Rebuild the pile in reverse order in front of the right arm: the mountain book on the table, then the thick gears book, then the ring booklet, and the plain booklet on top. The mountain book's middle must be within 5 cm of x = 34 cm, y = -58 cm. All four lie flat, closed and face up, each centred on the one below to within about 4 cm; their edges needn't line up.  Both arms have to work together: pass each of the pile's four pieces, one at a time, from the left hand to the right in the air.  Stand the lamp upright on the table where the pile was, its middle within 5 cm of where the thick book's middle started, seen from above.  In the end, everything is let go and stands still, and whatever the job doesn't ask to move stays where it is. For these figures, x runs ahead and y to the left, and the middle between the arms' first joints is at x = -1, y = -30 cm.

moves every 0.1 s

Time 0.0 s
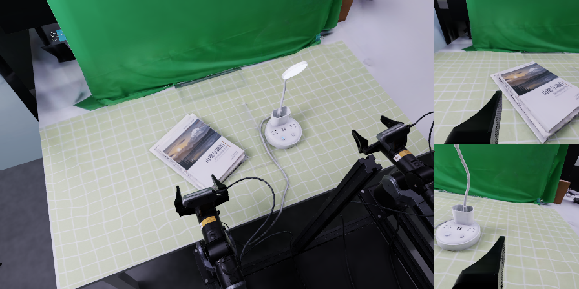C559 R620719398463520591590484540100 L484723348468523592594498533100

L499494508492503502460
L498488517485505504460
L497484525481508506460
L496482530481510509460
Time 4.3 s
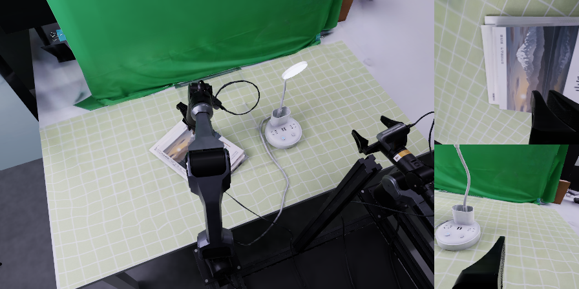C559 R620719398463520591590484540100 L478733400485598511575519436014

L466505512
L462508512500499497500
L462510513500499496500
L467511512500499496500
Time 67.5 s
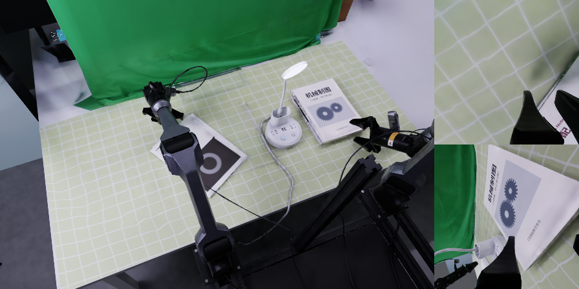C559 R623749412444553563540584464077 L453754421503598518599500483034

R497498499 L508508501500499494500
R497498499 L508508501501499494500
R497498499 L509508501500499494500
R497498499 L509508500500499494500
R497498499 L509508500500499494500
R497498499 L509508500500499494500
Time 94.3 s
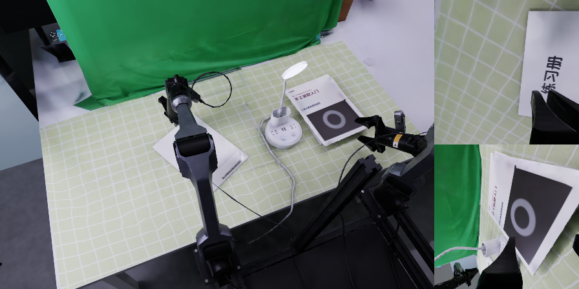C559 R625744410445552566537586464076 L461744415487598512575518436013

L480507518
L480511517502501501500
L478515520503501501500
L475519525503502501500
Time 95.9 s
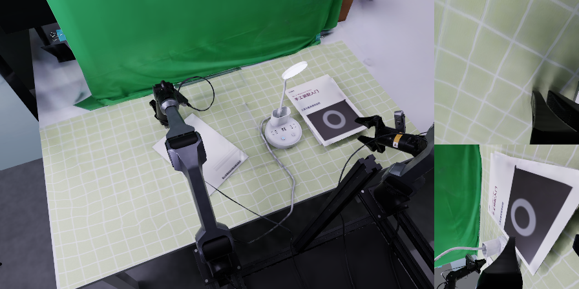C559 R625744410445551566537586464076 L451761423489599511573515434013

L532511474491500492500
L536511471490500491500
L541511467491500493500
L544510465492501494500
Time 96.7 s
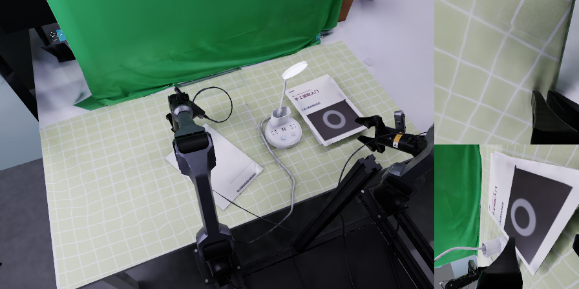C559 R625744410445551566537586464076 L469761408496600503573505432012

L537508471497500498500
L538507469497500498500
L534507471497500499500
L535507470497500499500
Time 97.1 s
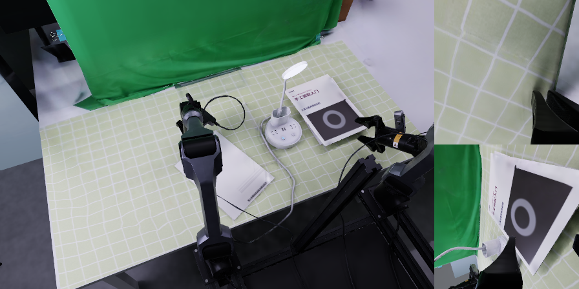C559 R625744410445551566537586464076 L478762400497600503573504432012

L537506468497500499500
L533506471497500499500
R497485502505501501477 L533506470497500499500
R494470504511503503477 L534506468
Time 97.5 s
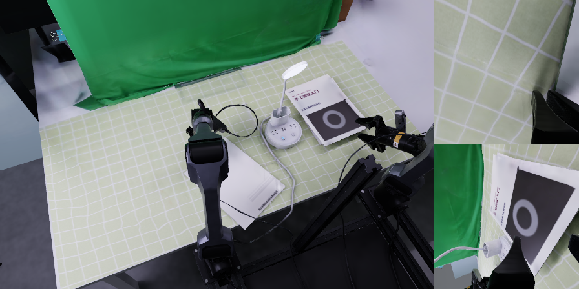C559 R624741411445549568536587466059 L488762393497600503573504432012

R493467504512503504489 L532506470
R481473506509500505500 L520495479497500500500
R470480509507498505500 L509484489
R463483512505498505500 L502475495
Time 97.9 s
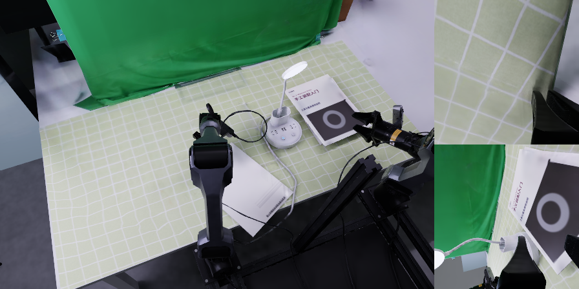C559 R618733411442540571533591476053 L493761388498600502573503432012

R478490510503501503500 L501478496
R478492506501501504500 L506480488502504502540
R471493502501499505500 L511482477504507504540
R463492499500497506500 L514483469505509506540
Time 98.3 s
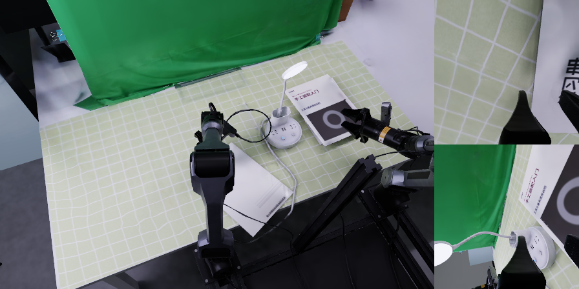C559 R607730413437535570529593480053 L495754384497600501572503430045

R476494501500499504500 L510488478505507505525
R477495497499499504500 L514493480506505506512
R471494492499497504500 L520496479506505508500
R465492489499496505500 L526498475507505509500
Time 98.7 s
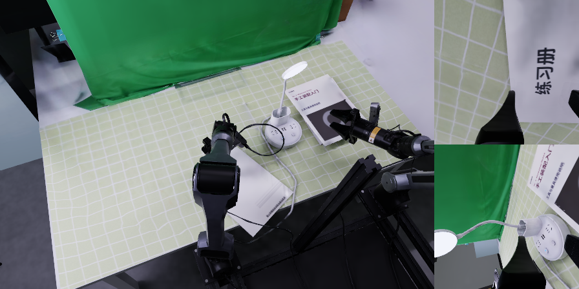C559 R597728410432531566525595480053 L500751376491599505566510425070

R476495493499498504500 L518498482506503507500
R477494491498499504500 L518498482507503506500
R473493486498497505500 L521498480508504506500
R467492481497496506500 L525498475510505506500
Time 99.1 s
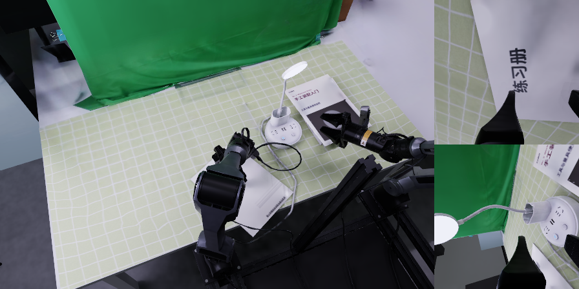C559 R587726405427529562521596479053 L507751368483598510561519423070

R477493488498498505500 L518498482508504504500
R478491487498499504500 L517497482509504503500
R474490482497498505500 L518496478511506503500
R469488477496497505500 L521495472512508504500
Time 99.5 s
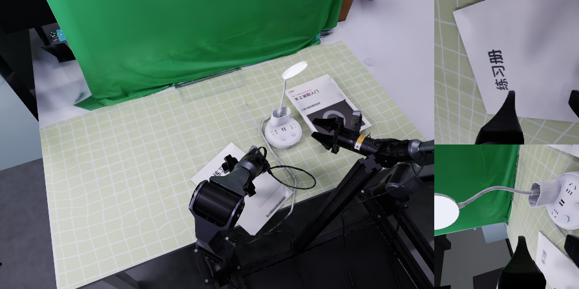C559 R577724397422526557516596477053 L514751360478595521554530421070

R478490485497499504500 L515496480510506502500
R478489483496499504500 L510495480509507502500
R475488478495499504500 L508493476509508502500
R470485473495499504500 L509492471510510502500
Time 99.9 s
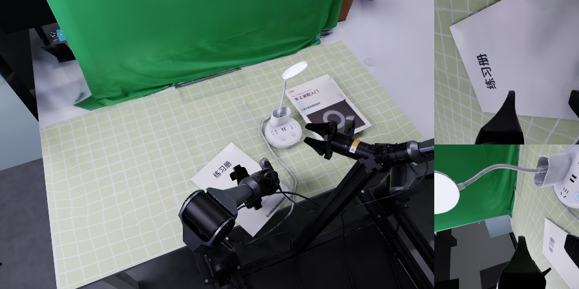C559 R569720390419525554511596473053 L519749352480592533546539420070

R479489482496500503500 L504494479508507502500
R480489482496502501500 L501495477506508503500
R476487477495502501500 L500496471504510504500
R471484472493502501500 L500496465504511505500
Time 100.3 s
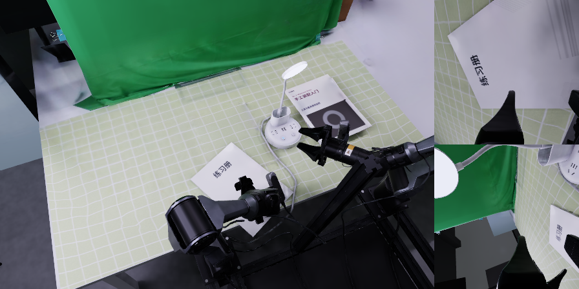C559 R562716382419525553508594467053 L521747343481590540535544418070

R479489481495503500500 L498497475503508504500
R479489481495502499500 L500500474504506504500
R476487478494503498500 L503503469504506504500
R471484473493502498500 L505505464504506504500
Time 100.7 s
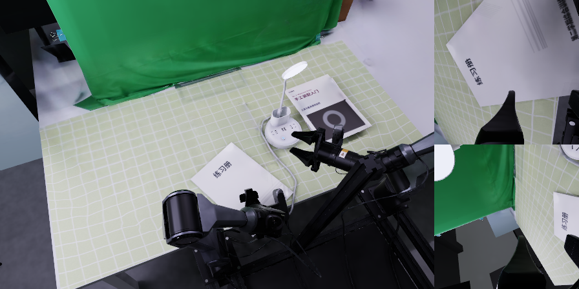C559 R555711375421528554506592460053 L524747334483587546524549416070

R478489480495502498500 L501505474503503503500
R488496488498501498500 L501507473506503502500
R494500495 L503508471509504501500
R496501496 L504508471511504499500
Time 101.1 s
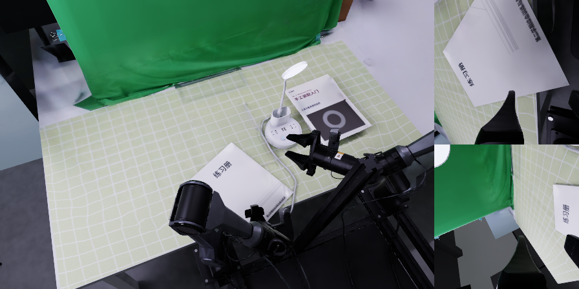C559 R552709372422531554506590457053 L527749323486584552518554418070

R496500496 L500506481509502499500
R496500496 L497509493512500501500
R496500496 L495513500515499503500
R496500496 L495515504517499504500
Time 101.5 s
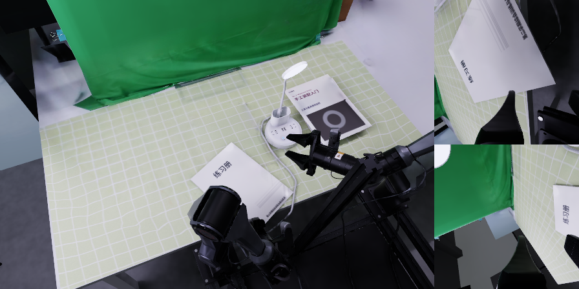C559 R552709372422531555506590458053 L527752319484578560516562423070

R496500496 L498514505516500503500
R495500497 L500512504513501501500
R495500496 L500508503509501500500
R495500496 L501507502508502500500
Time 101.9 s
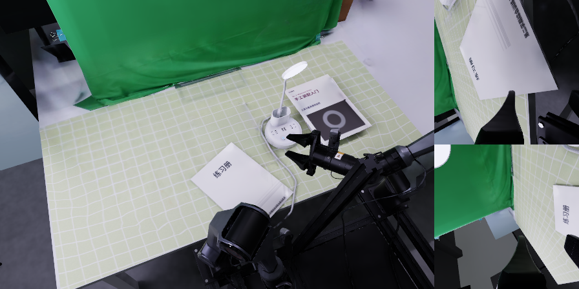C559 R552709372422531555506590458053 L526756320481567572514574434070

R495500496 L501507502508502500500
R496500496 L502508502508502501500
R496500496 L503508502508502500500
R495500496 L503506501507502500500
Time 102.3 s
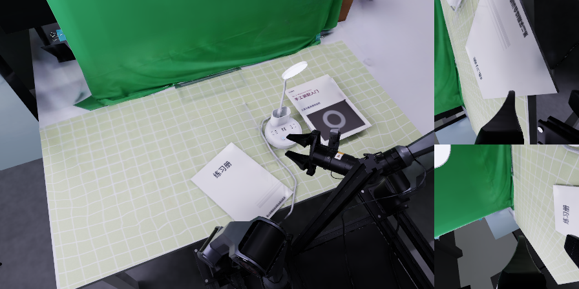C559 R552709372422531555506590458053 L526759320479560577512580441070

R495500496 L503503501505502499500
R495500495 L502501501503501499500
R495500496 L502500501
R496500496 L502500501
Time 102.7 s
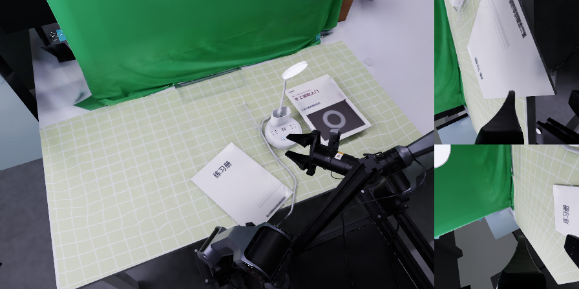C559 R552709372422531555506590458053 L526759320479559578512581442070

R496500496 L502500502
R495500496 L502499502
R495500495 L501499502
R496500495 L501499502
R496500496 L502499502
R496500496 L502499502
R496500496 L501499502
R496500496 L501499502
R496500497 L502499502
R496500496 L503501515506504499500
R496501497 L504502528510507500500
R496500497 L504503534512508500500
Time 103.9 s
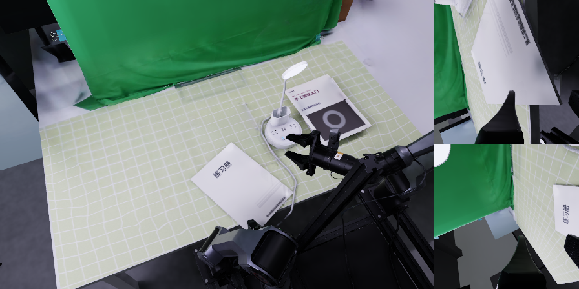C559 R551709372422531555506590458053 L527760323482556581511583445070

R497500497 L501503536512507501500
R497500497 L500499523508504501479
R497500497 L500495510504503500479
R497500497 L499493500502502500463
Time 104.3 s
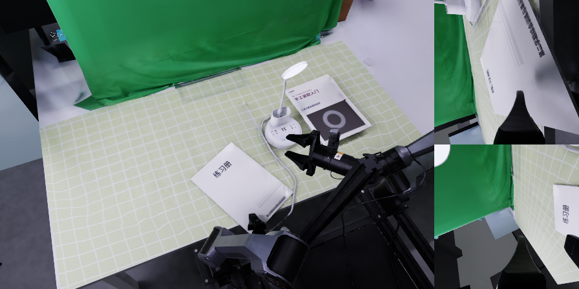C559 R551709372422531555506590458053 L528761330486548586507588452044

R497500497 L499492497502501500473
R497500497 L495487504503501500484
R497500497 L493482512
R497500498 L488474522503501500494
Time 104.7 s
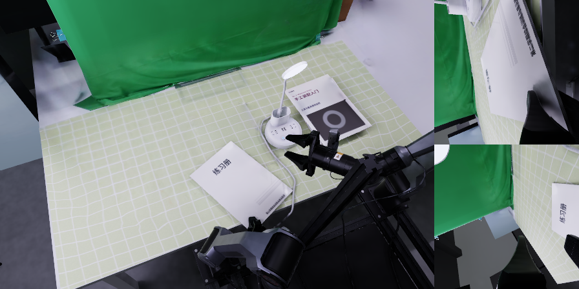C559 R551709372422531554507590458053 L528758331486549586508587452023

R498501499 L484468531503501501495
L481462538500501501495
L480460541496502500500
L478458544496503501481
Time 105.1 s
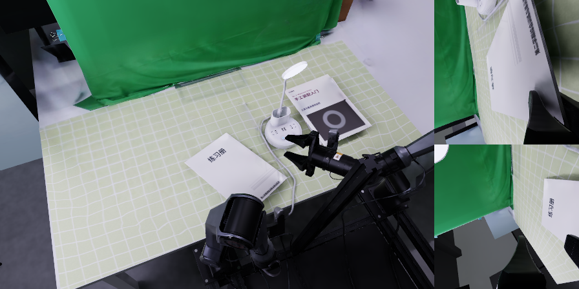C559 R551709372422531554507590458053 L523749340486553584511585448019

L476457545498503502482
L477459542505503503485
L479463538510504503488
L481465536511503503490
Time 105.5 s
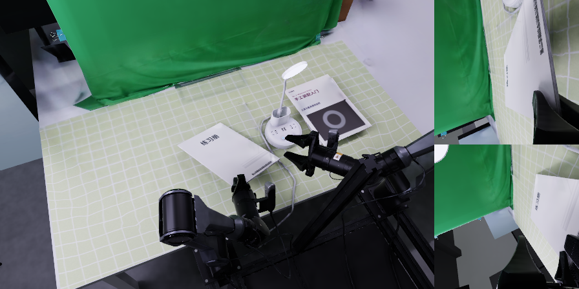C559 R551709372422531554507590458053 L515734355486549586508587451009

L482467534510503503492
L485472530506504503495
L489472528505504502500
L495460519506504502500
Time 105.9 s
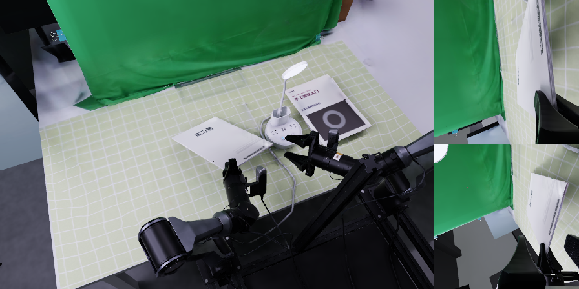C559 R551709372422531554507590458053 L508726365486544589506590456005

L499445511508503502497
L501453506508502501497
L498470503506500501497
L497484501504499501497
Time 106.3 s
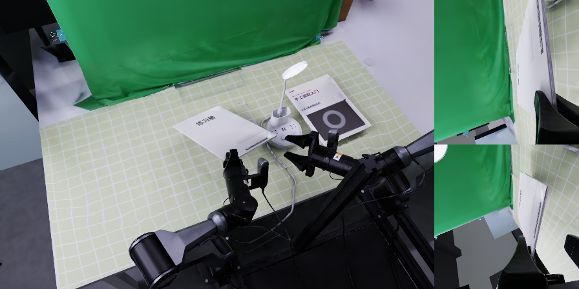C559 R551709371422531554507590458053 L509716367488542590503591458005

L498487501504499500497
L499487502505500499497
L499486503505500499497
L499486503505500499497
L500486503505500500497
L500487503505501499497
L500487503505500499497
L500487503505500499497
L500487503505501500497
L499487503505500500497
R489508506500498501500 L500487503505500499497
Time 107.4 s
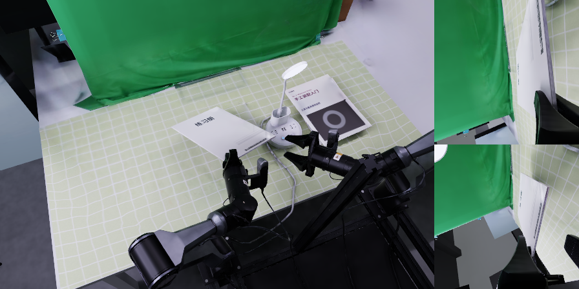C559 R550709372422531554507590458053 L509716367487542590503591458005

R478515512500497502500 L500487503505500499497
R477516512500497503500 L500487503505500499497
R474516514500497503500 L500487503505500499497
R471516517500497503500 L500487503505500499497
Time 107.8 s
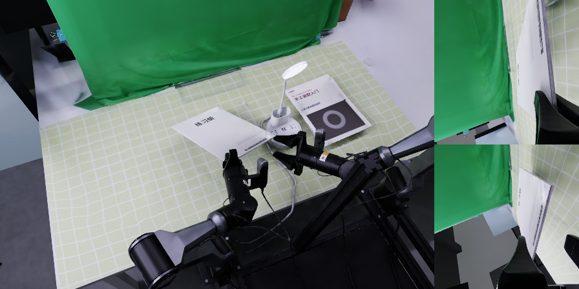C559 R542715375419530551507591458053 L509716367487542590503591458005

R474513515500497503500 L500487503505500499497
R472511516500497504500 L500487503505500499497
R469509519500496504500 L499488502505500499497
R475507516500497504500 L499490502504500500497
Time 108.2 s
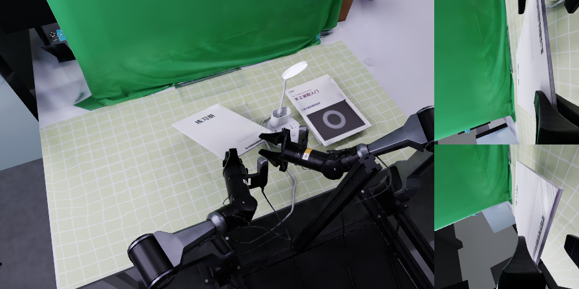C559 R532720380416527548506591458053 L509714367488540591504592460005

R477505515501497503500 L499494501
R476503516501498503500 L500497501
R483501513500499503460 L500497501
R492499508500500502460 L500497500
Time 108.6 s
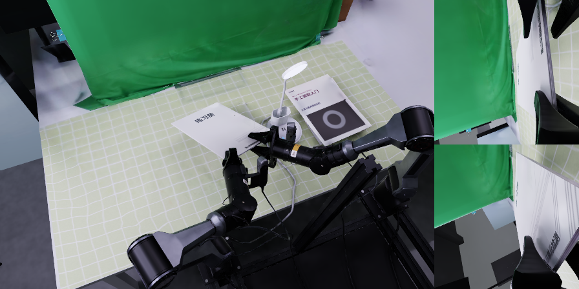C559 R525722384414525545505591459028 L509714367488539591504592461005

R499498504500501501462 L500497500
R501498504500501501482 L500497501
R503503501 L501496501
R503503501 L501496501
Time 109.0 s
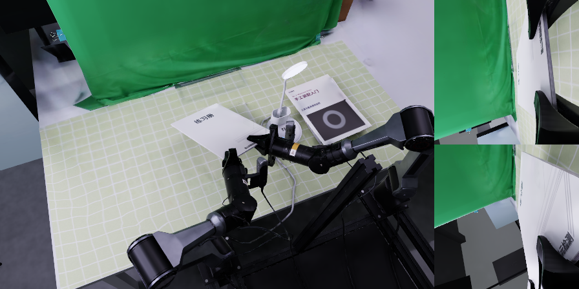C559 R524721385414523545504592460005 L508714367487539591503592461005

R503503501 L501496501
R503503501 L501496501
R503503501 L501496501
R503503501 L501496501
R503503501 L501496501
R502501501 L501499501501500500540
R502499501 L501501501501500500540
R501495502 L500505500500500500538
R500488503504501500496 L500511499499500500518
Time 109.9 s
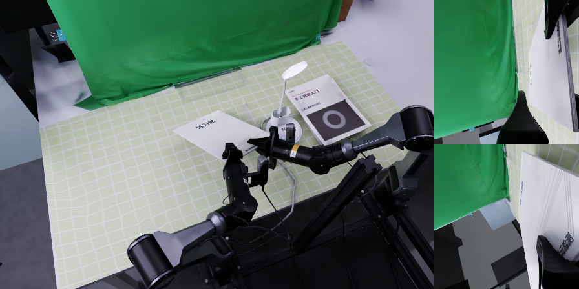C559 R525724384415529544507589455005 L509712368488536593504593465050

R508486512505501502496 L488509488495500500505
R517485520505501503496 L477505478491500500500
R519486522505501503496 L474505476489500501500
R519472518509501505496 L483510483490500501500
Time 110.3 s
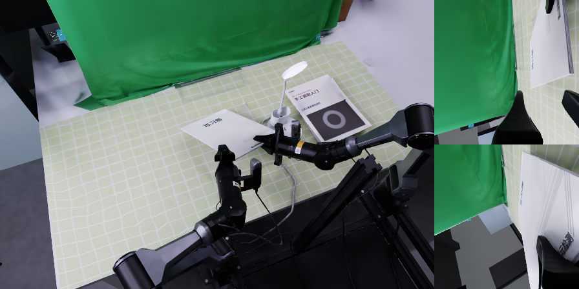C559 R531727388417532545509588454005 L503709363489538592506593463053

R519455514512501507496 L492513491492500501500
R519438514515502511496 L499515495493500501500
R512443512514502511496 L502514496494501500500
R508442507513500511496 L502513496495501500500
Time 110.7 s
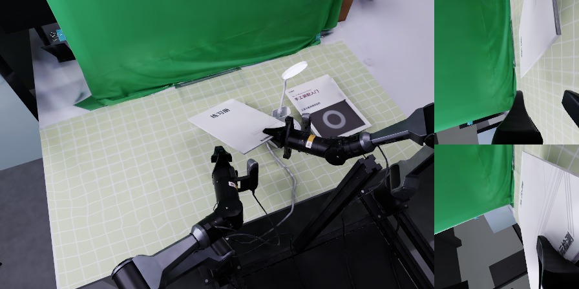C559 R537719391416527547507591460005 L501709362488539591505592461053

R508439502513499512496 L502514496495501500500
R509432500513498513496 L502514496495501500500
R506442501512499511496 L503514496495501500500
R505442498510498511496 L503514497495501500500
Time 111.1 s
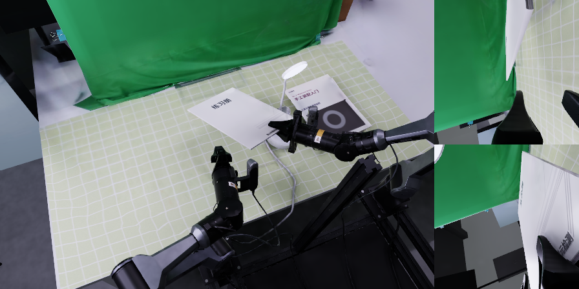C559 R540708390413519546503594466005 L501709362487539591505592461053

R505438495510497512496 L503514497495501499500
R505431493510496514496 L503514497495501499500
R503437496510497513496 L503514497495501499500
R505435497509498514496 L503514497495501499500
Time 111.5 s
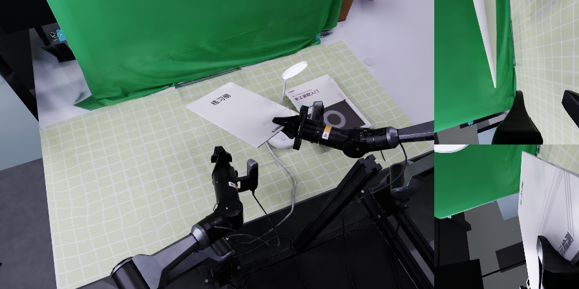C559 R541698387410514541500595469005 L501709362487539591505592461053

R508432496509498515496 L503514497495501499500
R511426495509497516496 L503514497495501499500
R509435497508499515496 L503514497495501499500
R513435499508500515496 L511520502493502494538
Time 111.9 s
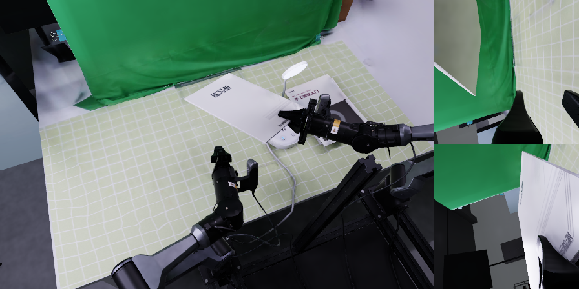C559 R543687384408507538495596471005 L501709362487540591506592460060

R518433500507500515496 L519524508491503490538
R522428500508500516496 L526526513491504487524
R518436501507501515496 L521521510493504490505
R523439505508503515496 L521518511494504489500
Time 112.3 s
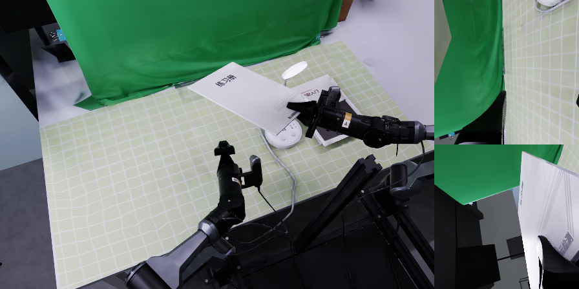C559 R547677384407500536490595472005 L506715366494547588515588454090

R529440510508505516496 L521518514493504487500
R535437512508506516496 L525520517492504485500
R528444509508505515496 L520514512494504489500
R531449512508507514496 L520513513494504488500
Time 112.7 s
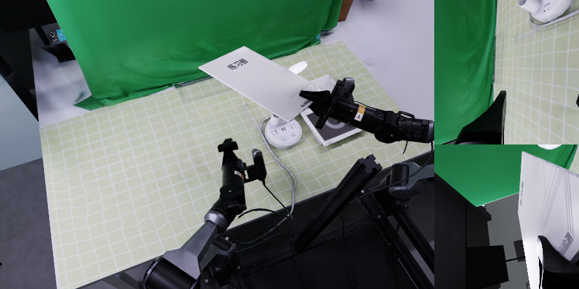C559 R554669388409494541482595475005 L512719370503553585525582448090

R536452516509509514496 L519514515494504488500
R543452520510512515496 L522516518493504485500
R533458513509509513496 L518513513494503489500
R534464514510510512496 L517512514494504489500
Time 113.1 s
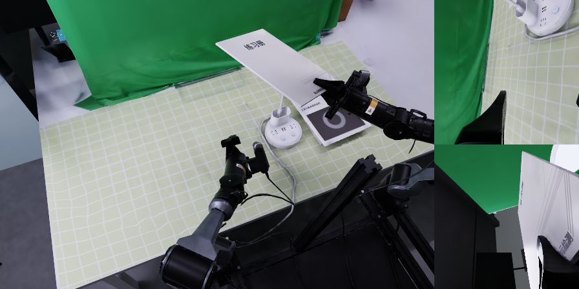C559 R563664394414488549475594479005 L517723376512556582533575443090

R538468517510512512496 L517513516493504488500
R545469521511515512496 L519514519492505485500
R535467513511511511496 L516511513494504489500
R535470512512511510496 L515511513494504488500
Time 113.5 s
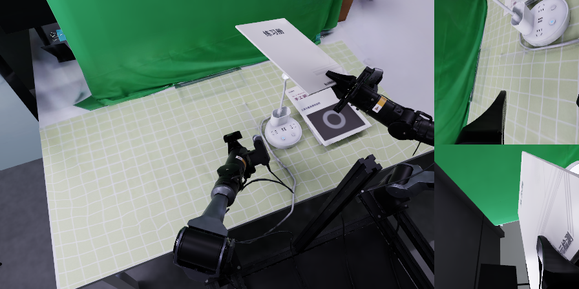C559 R573665402421485560470594485005 L521727381521560577540567437090

R538474513513513510496 L516510516493504487500
R544477517514515509496 L517512519491505484500
R533474509513511508496 L514510512493505489500
R532476507514510507496 L513510511493505489500
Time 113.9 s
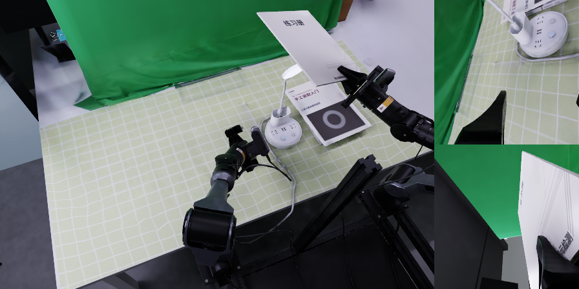C559 R583668409431482570468594493005 L524729387531561573545558432090

R534480507515512505496 L514511515493504487500
R540484510515514505496 L515512519492504485500
R530479504514510505496 L512509512494504489500
R528482503514509504496 L511508513493503488500
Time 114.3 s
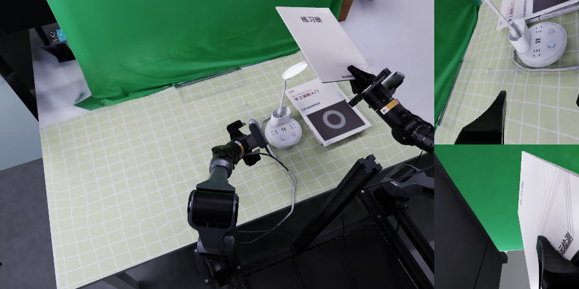C559 R593673414440480578469595500005 L527732392541561568549548427090

R530486503515510502496 L511509515492504487500
R535491505515512500496 L512510518491505485500
R525485500514509501496 L510509512494504488500
R522488499513508499496 L510508512494504488500
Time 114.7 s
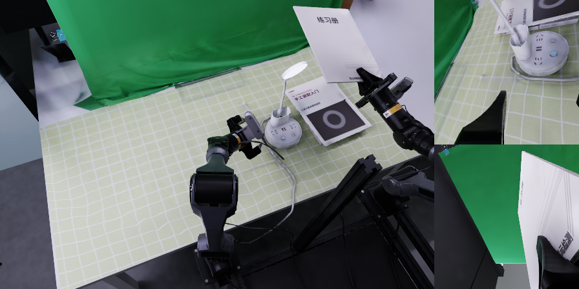C559 R603679418449480584473596507005 L530734398551560562552536422090

R523493500512508497496 L510509515493504487500
R528500503512510495496 L510509519492504484500
R519494500511506497496 L508508512493504488500
R515496499510504496496 L508508512493504488500
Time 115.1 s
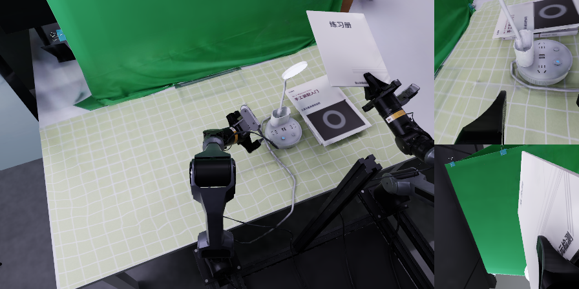C559 R611685419457481588480597511005 L531736405560557557553525419090

R515502500508504494496 L509508515493504487500
R516510502506505492496 L511509518492505485500
R510502500507503495496 L508507512493504488500
R507504500505500494496 L509507511493504488500
